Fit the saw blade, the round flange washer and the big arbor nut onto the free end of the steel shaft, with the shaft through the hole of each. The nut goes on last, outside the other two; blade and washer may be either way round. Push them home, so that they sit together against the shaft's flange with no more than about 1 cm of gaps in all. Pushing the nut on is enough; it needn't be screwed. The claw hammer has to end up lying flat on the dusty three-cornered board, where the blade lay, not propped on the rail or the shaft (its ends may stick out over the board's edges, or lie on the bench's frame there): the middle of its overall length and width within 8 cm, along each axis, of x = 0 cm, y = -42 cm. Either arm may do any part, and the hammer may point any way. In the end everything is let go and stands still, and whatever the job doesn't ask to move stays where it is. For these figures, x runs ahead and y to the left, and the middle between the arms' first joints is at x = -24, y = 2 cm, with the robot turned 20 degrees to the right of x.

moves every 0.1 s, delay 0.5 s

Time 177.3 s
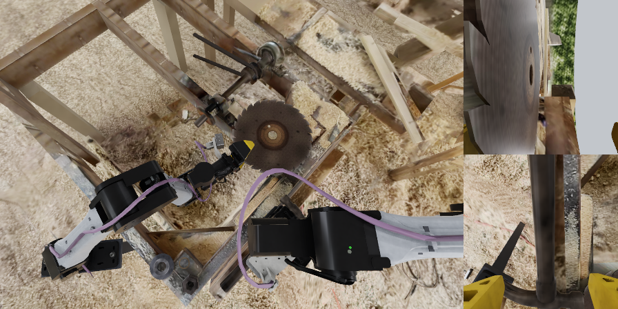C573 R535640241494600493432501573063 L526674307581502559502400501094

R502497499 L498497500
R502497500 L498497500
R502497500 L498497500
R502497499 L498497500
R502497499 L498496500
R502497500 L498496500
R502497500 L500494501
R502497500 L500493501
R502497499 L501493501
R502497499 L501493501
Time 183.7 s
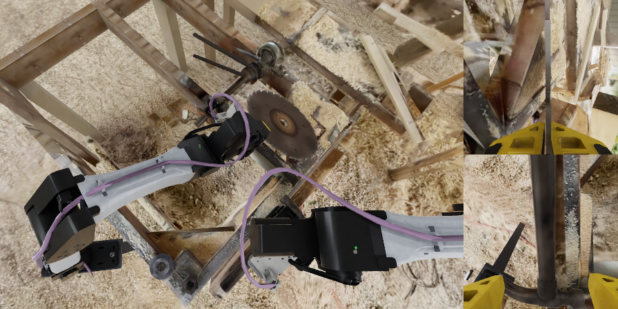C573 R535639241493600493432500574063 L533648312569553549543415531002

L507423512505500493499
L506410513507500490499
L506399513509500488498
L505392512511500485499
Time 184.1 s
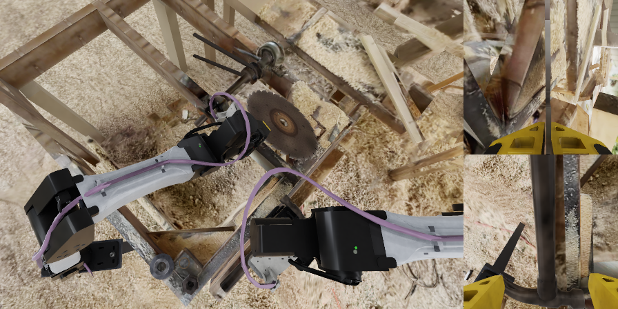C573 R535639241493600493432500574063 L533648312568554549544416532002

L503393509512501484498
L501402506512501485499
L500416504511501486498
L502431503511502487498
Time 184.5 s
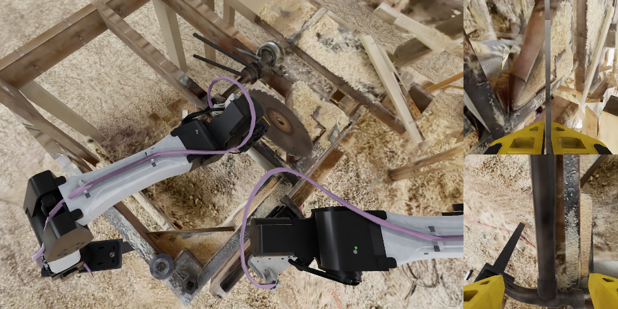C573 R535639241493600493432500574063 L530639312562564545552423538002

L507444505511502487498
L510450506512502486498
L513449508513502485498
L516445510514502483498
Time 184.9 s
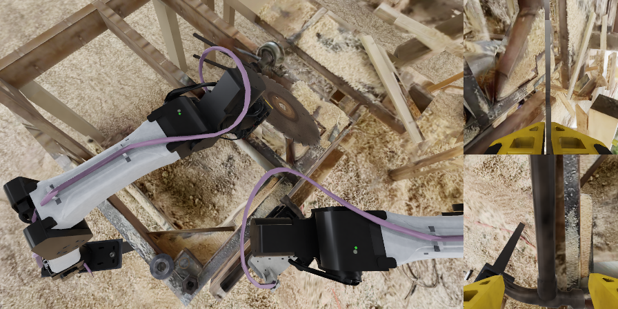C573 R535639241493600493432500574063 L527620313562563546550423538002

L518442512515502481498
L518441512516501481498
L518441513516501481498
L518441513516501481498
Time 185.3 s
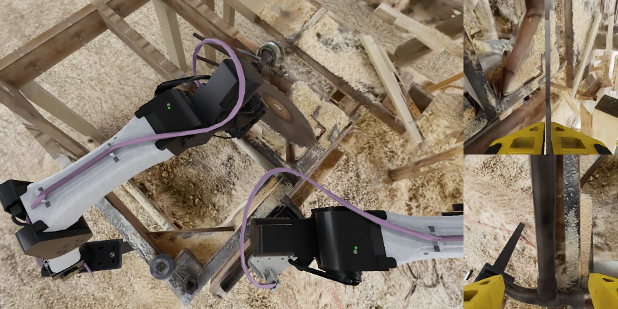C573 R535639241493600493432500574063 L523619311559568543554427541002

L519441512516501481498
L511438508515501482499
L490431497512498485498
L460423481508495489498
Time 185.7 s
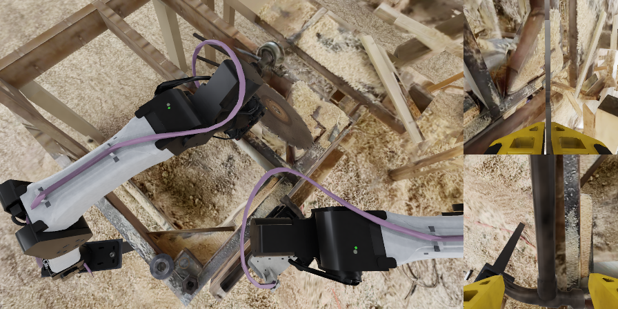C573 R535639241493600493432500574063 L523619310559569542554427542002

L427417464504491494499
L438419472506492492498
L431424470506490493498
L437442474506490494498
L450464480505491496498
L471479490504493498499
L493486503506496496499
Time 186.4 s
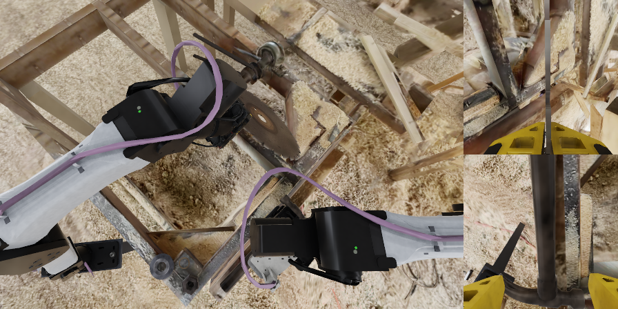C573 R535639241493600493432500574063 L506610299552576539558435549002

L510487513508497494498
L516483516510498491499
L516480517510498490498
L516480517510498490499
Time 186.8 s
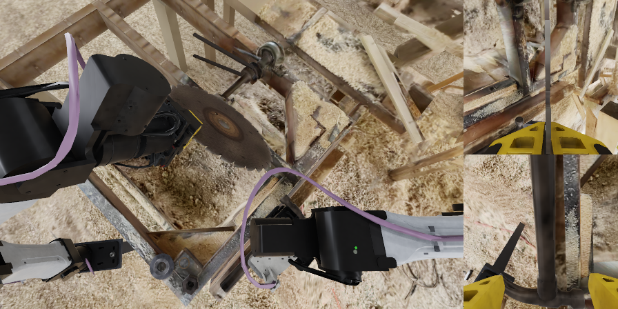C573 R535639241493600493432500574063 L487598289549576542555435553002

L516480517511499490499
L516480517511499490499
L516480517511499491499
L517478517511499490498
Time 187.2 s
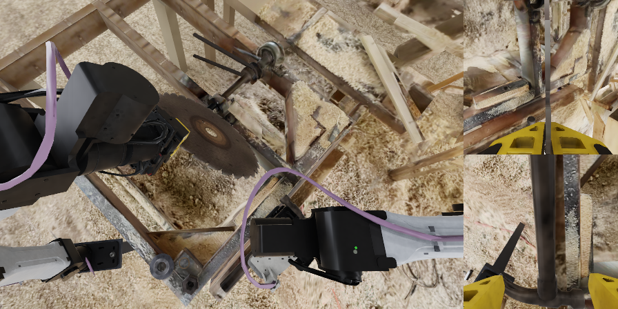C573 R535639241493600493432500574063 L484600287545579541556439556002

L517478517511498490498
L517478517511499490498
L514482517510499491498
L511487516509499493499
L507493516507498495498
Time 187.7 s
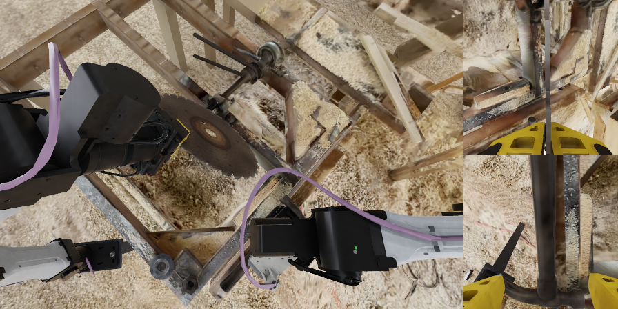C573 R535639241493600493432500574063 L483601287545580540556440556002

L503499515505498497498
L498507513503499499499
L493514511501499501498
R497509497500499500490 L488519508499500503498
R494517495500499499490 L484520506498501504498
R490523493500499500494 L482519505498501504499
R488517495 L490508505
R488517497500500502491 L490511505501502502498
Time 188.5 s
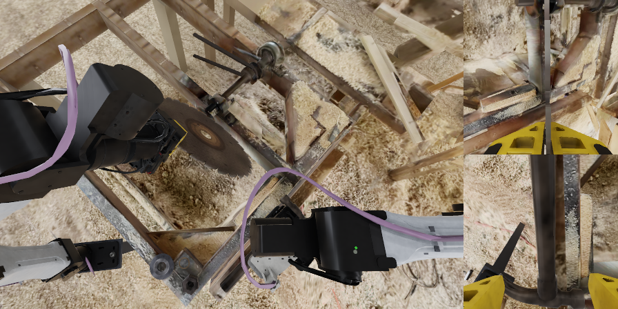C573 R535639241493600493432500574063 L480608289539584537558446561002

R488517498500501501491 L489517505499503503499
R490517499500501501495 L488520505499502504499
R491518499500501501492 L488528509498502505498
R493519500500501501492 L490532512498502505498
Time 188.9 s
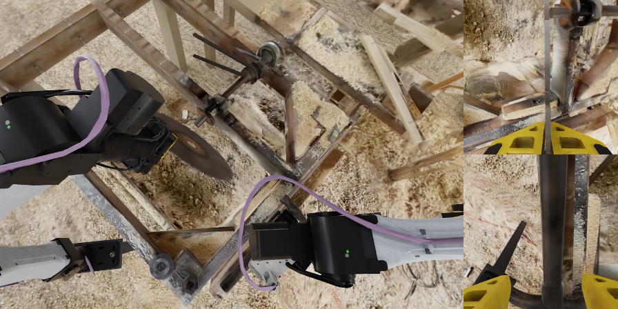C573 R536644239495600493431502572052 L472618289529591530561459568002

R493515500500501501495 L495525512499503503499
R493514500 L501528517500503502498
R492513500 L507533521500503501498
R494512500 L510531520500503501498
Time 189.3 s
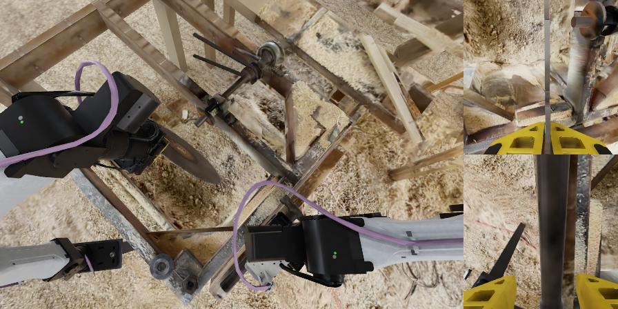C573 R534648238495600493431501572041 L467625289523594524563467571002

R494512500 L512538524499503502498
R494512500 L513542526498504502498
R494511500 L511534521499504502498
R494511500 L513531525499503502498
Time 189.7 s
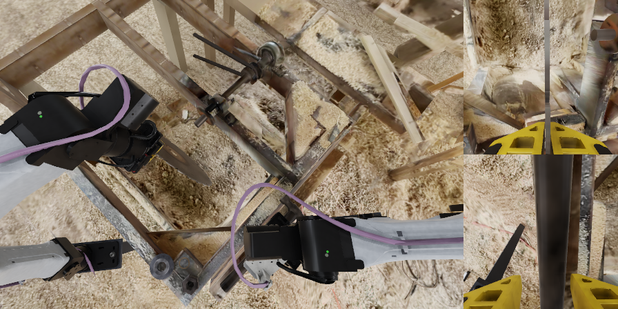C573 R534652238494600493431501572036 L463632291519596522563471572002

R494512500 L515528528499503502498
R495514500500500499493 L518524536499503501498
R496514500500500499493 L521518543
R496509499500500499484 L518508533502503499498
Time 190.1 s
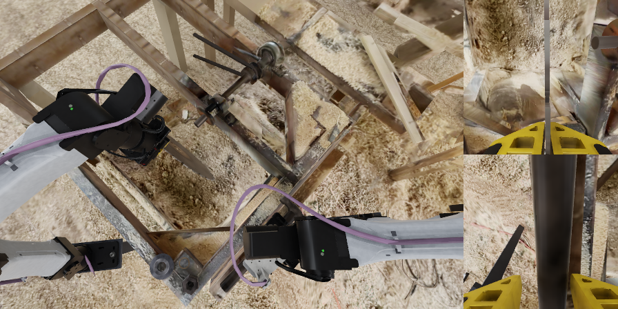C573 R534655238494600493431501572036 L465641298518596519564474572002

R497504499500500499488 L512501520503503499499
R498501498499500499482 L506500506502504500498
R498500498499500499482 L502502500500503501498
R498499498499500499475 L502504499499503501498
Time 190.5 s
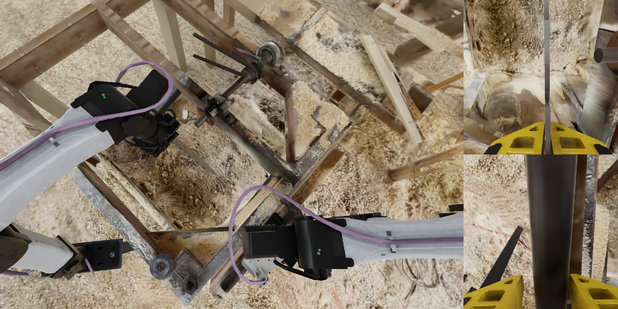C573 R533657238493600493431500572031 L468648304515598516564478573002

R498498498499500499475 L502504499499503501498
R498490498499500499475 L502504499499503501498
R498481498 L502504499499503502498
R498467498 L501504499499503502498
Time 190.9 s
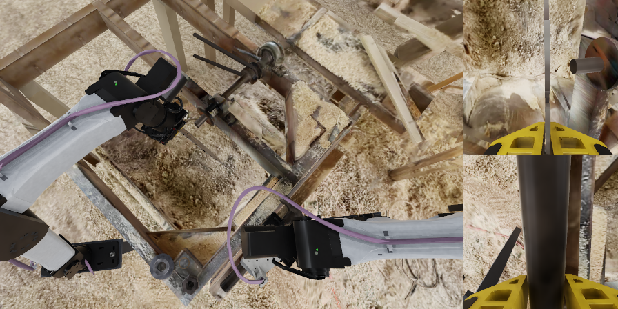C573 R533657239492600494431499572026 L471649311517597519564474573002

R496454498 L501504499499503502498
R494449498 L502503499499503501498
R494453498 L502503499499503501498
R498462498 L502503500500503501498
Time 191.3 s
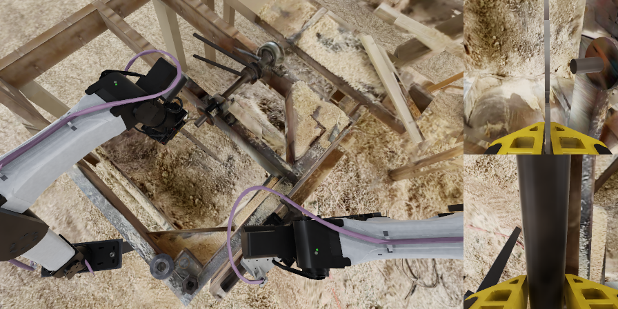C573 R533657239494600494431500572026 L471649311517597519564474573002

R500474499 L502503500500503501498
R500477499 L502503500500503501498
R498478499 L502503500500503501498
R495476498499500503490 L502503500500503501498
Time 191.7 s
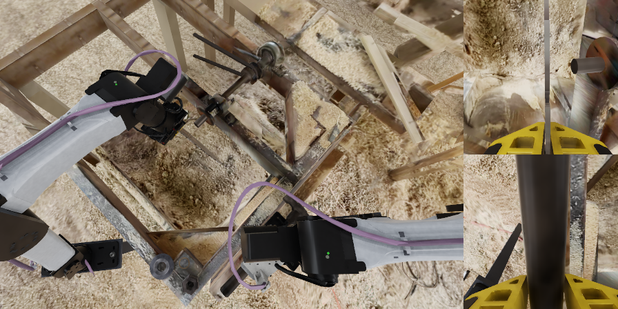C573 R532645239493600494431499572026 L471649311517597519564474573002

R493477498499500505490 L502503500500503501498
R494478499499500505490 L502503500
R494480499499500504490 L502503500
R494479499499500504490 L502503500
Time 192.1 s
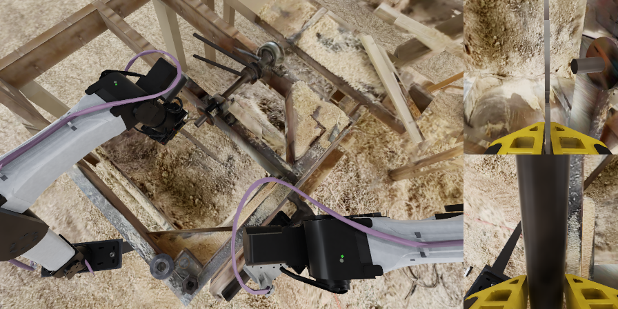C573 R534640239496600494431502572026 L471649311517597519564474573002

R493479499499500505490 L502503500
R494483499499500505490 L502503500
R494486499499500504490 L502503500
R494488499499500504490 L502503500
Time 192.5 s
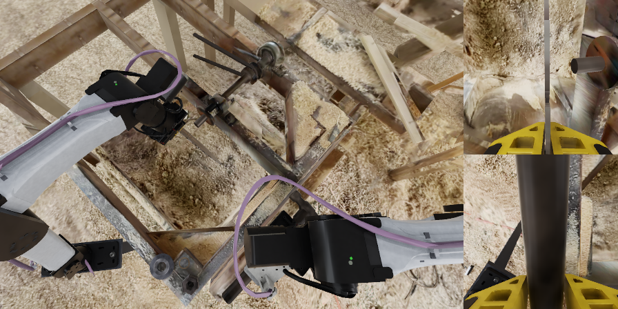C573 R534636239496600494431501572026 L471649311517597519565474571002

R493488499499500504490 L501502500
R492488499499500505490
R492488499499500505490
R492488499499500505490
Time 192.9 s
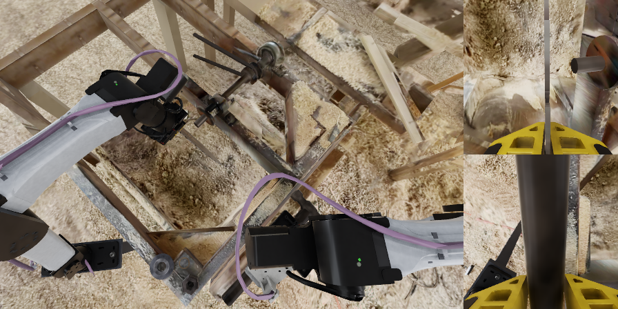C573 R534634239495600494431501572026 L471649311517597519566475571002

R492488499499500505490
R492488499499500505490 L504498505
R492488499499500505490 L507497510
R493489499499500505490 L510495515
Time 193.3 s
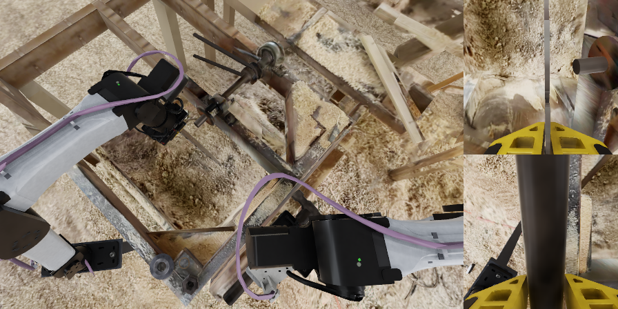C573 R534634239496600494431501572026 L471650311517597518566475571002

R495494499499500503490 L510494516
R498497499 L509494513
R499498499 L507495510
R499498499 L505497507
R498498499 L504499505497500502498
R498498499 L505498507
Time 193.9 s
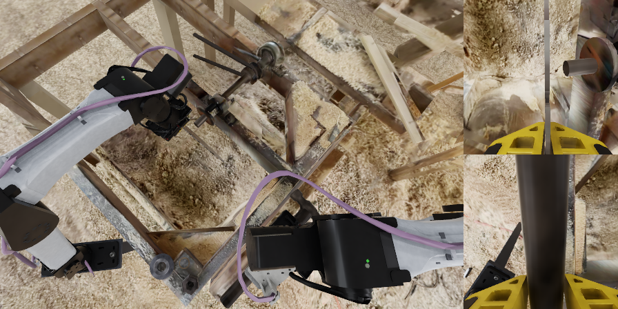C573 R532632238492600494431499572026 L475649316518597519566474571002

R498498499 L507497508
R498498499 L509496509
R498498499 L510495511
R498498499 L510495510503500498498
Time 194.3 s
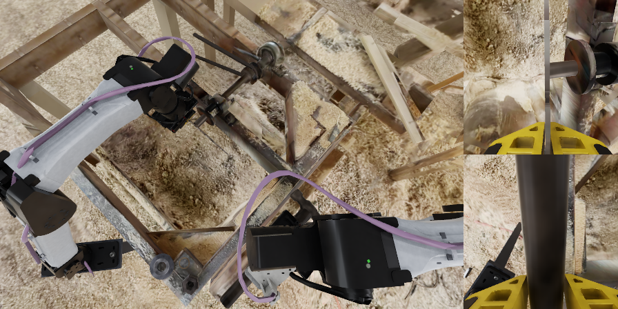C573 R533632238493600494431499572026 L477649319517597518566475571002

R498499499 L511495512503500497498
R498499499 L512495513504500496498
L512495515504500496498
L514497516505500495498
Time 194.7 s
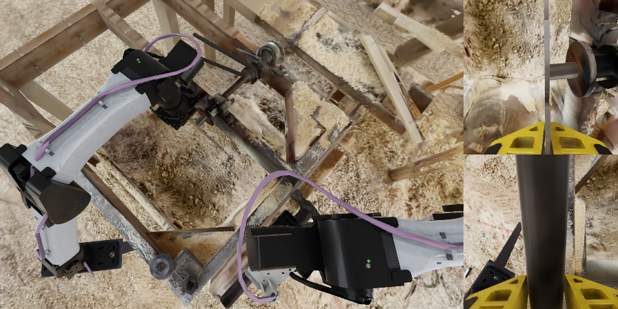C573 R533632238493600494431499572026 L478649320514598515567480572002

L516498517506500495498
L516499518506500495498
L516499518507500494499
L515498518507500494498
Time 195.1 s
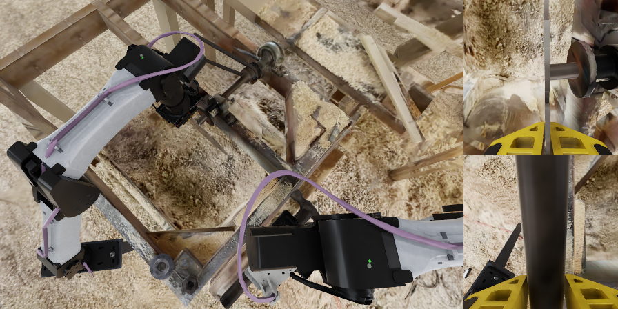C573 R532631238492600494431499572026 L478649321512598513567482572002

L515497517507500493498
L515497517507500493498
L515496517507500493498
L515496517507500493499
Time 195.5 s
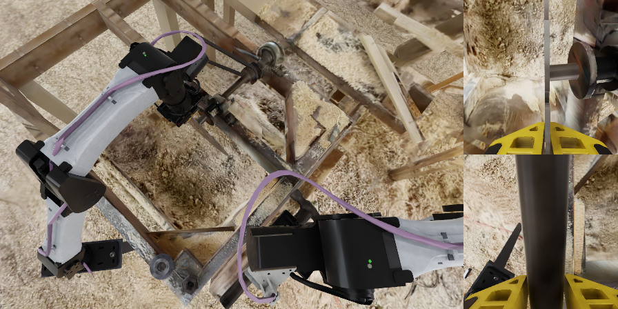C573 R532631238492599494431499572026 L479649321511599512567484572002

L515496517507500493498
L515496516508500493499
L516496516508500493499
L515496516508500493498
L512493515508500493498
L510490513508500493499
L508488513507500493498
L508485511507500493498
L509482511508501493498
L509481511508501493499
L511481512508501493498
L512481514508500493498
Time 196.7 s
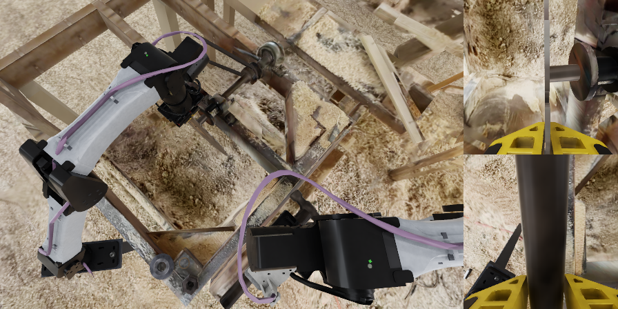C573 R532631238492599493431499572026 L479650321510599511567485573002

L513484515508500493498
L515489516507500493498
L515491515507501493498
L515494516508500493498
L516497516508500493498
L516498516508500493498
L515498517508500493498
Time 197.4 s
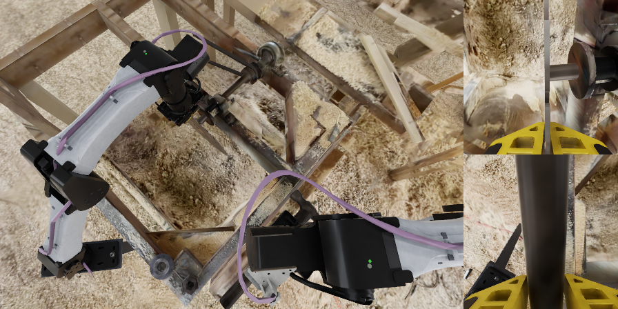C573 R532631238492599493431499572026 L479649321510599511567485572002

L515498517508500493498
L515498517508500493498
L515498517508500493498
L515498517508500493499
L515498517508500493498
L515498517508500493498
L515498517508500493498
L512495516508500493499
L510492514508500493499
L508490512508500493499
L506485510508500492498
L506480509508500492498
L505474508509501492498
L505469508509500492499
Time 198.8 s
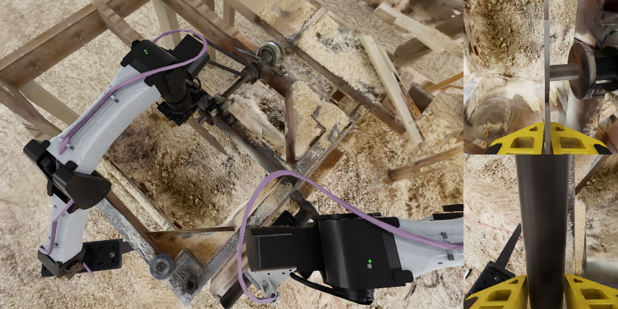C573 R532631238492599493431499572026 L479649321510599511567485573002

L505468508509500492498
L505466508509500492499
L505464508509500492498
L505465508509500492498
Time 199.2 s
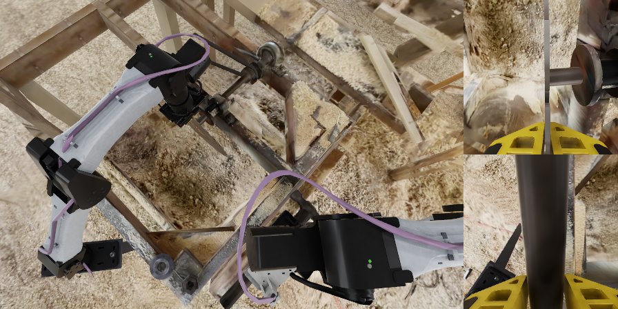C573 R532631238492599493431499572026 L479652322509599510567486573002

L505468509509500492498
L506472509508500492498
L506472509508500492498
L506473509508500492498
L506474509508500493498
L506475510508500493498
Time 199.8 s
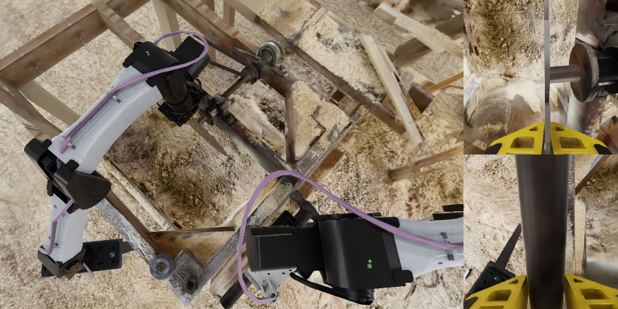C573 R532631238492599493431499572026 L479650322510599510567486572002

L506475510508500493498
L506478510508500493498
L505481508507500494498
L500485501504500496498
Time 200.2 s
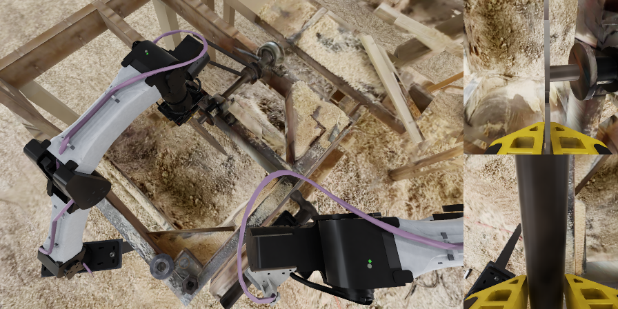C573 R532631238492599493431499572026 L479649322510599511567485572002

L494487496
L494487495
L493487494
L493487494
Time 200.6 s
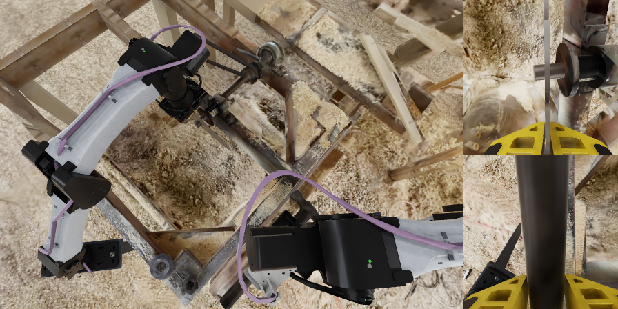C573 R532631238492599493431499572026 L481646324514598516567478571002

L493486494
L492485494
L492485493
R507500513500501500490 L492491492499500501498
